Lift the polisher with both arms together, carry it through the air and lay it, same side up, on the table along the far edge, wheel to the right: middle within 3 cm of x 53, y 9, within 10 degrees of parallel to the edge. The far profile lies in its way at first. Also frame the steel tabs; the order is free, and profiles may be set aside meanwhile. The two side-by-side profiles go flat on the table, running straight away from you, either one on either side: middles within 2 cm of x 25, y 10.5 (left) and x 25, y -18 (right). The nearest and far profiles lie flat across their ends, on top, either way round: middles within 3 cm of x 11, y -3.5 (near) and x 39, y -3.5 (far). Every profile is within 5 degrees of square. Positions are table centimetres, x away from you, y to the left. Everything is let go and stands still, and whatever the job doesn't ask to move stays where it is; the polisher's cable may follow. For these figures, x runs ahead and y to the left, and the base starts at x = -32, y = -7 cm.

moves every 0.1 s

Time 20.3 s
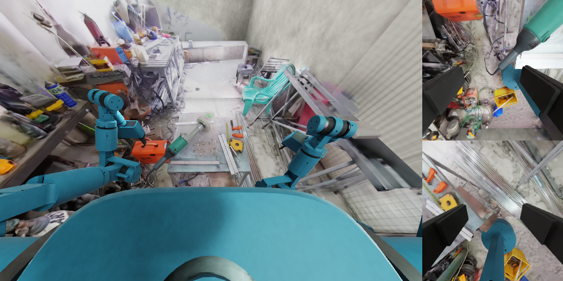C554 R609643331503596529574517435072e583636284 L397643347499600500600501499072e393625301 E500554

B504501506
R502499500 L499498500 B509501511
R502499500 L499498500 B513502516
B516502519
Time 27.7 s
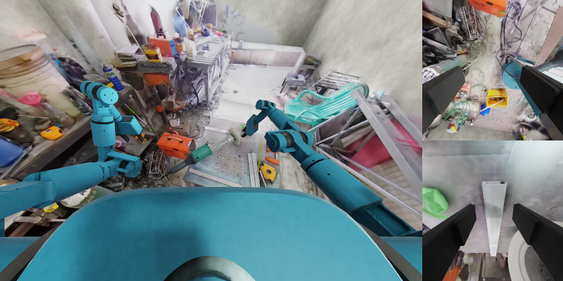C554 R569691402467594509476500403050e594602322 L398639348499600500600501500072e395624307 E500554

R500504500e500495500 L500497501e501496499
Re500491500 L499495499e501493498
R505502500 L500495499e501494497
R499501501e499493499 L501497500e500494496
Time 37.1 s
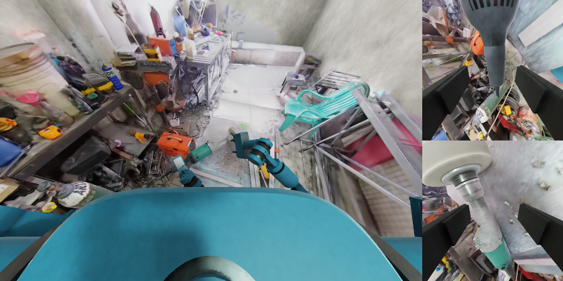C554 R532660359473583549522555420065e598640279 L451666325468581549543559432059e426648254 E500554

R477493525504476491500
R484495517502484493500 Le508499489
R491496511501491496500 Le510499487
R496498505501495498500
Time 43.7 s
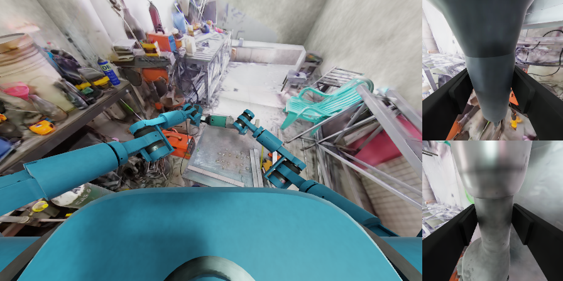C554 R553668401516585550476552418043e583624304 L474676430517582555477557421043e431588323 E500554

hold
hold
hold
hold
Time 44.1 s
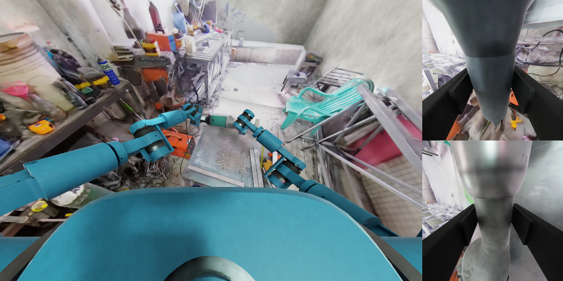C554 R553667401516585550476553418043e583624304 L474675430517582555477557421043e431588323 E500554

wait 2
R500501500 L500500500
R500502500 L500502500
Le494506500
R500501500 Le495505501
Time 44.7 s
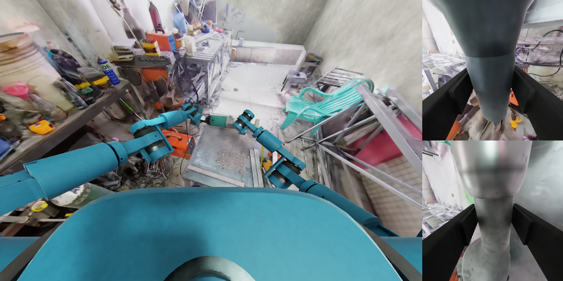C554 R553667401516585550477553418043e583624304 L474675430517582555477557421043e431588323 E500554

R500502500 L500502500e497503501
L500502500e497503501
R500502500e507497503 L500502500
R500502500e507497503 L500503501
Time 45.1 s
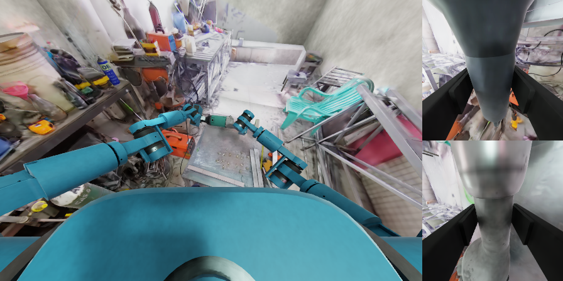C554 R553667401516585551476553419043e584624305 L474675431517582555477558422043e430588323 E500554

R500500500 L500500500
R500500500 L500500500
R501499498
hold
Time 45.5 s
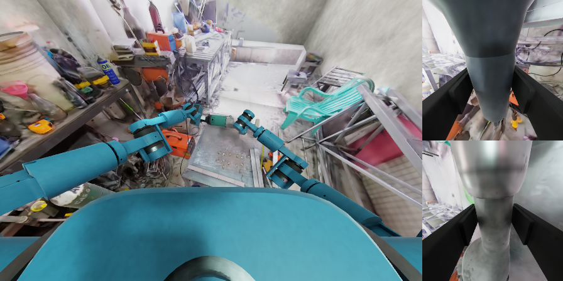C554 R560665400515585551477553418043e594622305 L480673429516582555478558421043e439586321 E500554

hold
R500500500500500500523 L500500500500500500516
R500500500500500500523 L500500500500500500516
R500499500499498499518 L500500500500499500512
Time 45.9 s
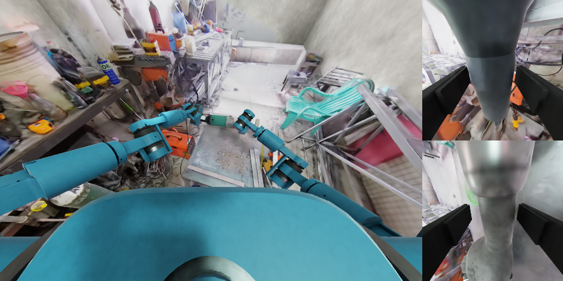C554 R560664401515584552476554419064e594621305 L481672429516581556478558422059e439586321 E500554

hold
hold
hold
hold
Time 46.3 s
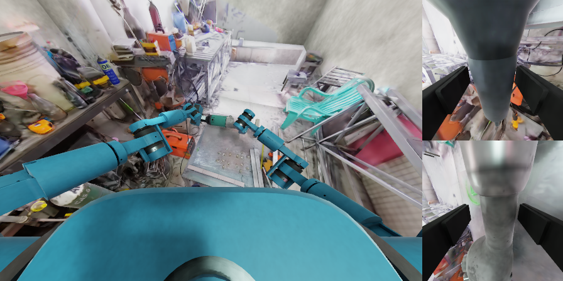C554 R560664401515584552476554419065e594621305 L481672429516581556478558422059e439585321 E500554

hold
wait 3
R499493496 L498493495
R498486492 L497486491
R495475486 L495474483e432551499
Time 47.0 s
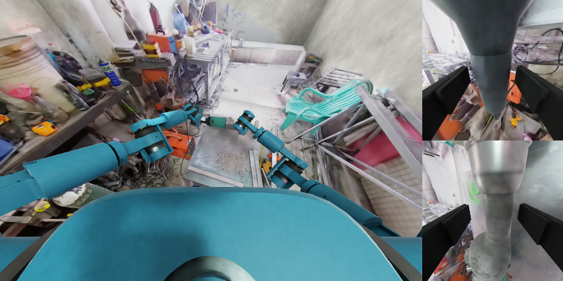C554 R562661399515585551476553419065e595620304 L484670429517582554477557421059e439586322 E500554

R494468481e500502503 L494466477e417571498
R495474466498506502500 L487466454498501499500e422567491
R497479451496512503500 L487469438494502499500e442548488
R498493441494516504493 L492486432490502498500e464536486
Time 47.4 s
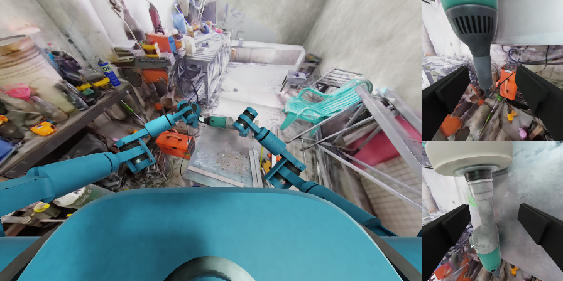C554 R562650381520587545464549421063e592622302 L481658409518586549475552418059e416605319 E500554

R501504437492519505493 L498501434488502498500
R501509436491520506492 L500504434487503499493
R501509436491520506494 L501504434487503499493
R502508437491521506493 L502502436488503498495e497525484
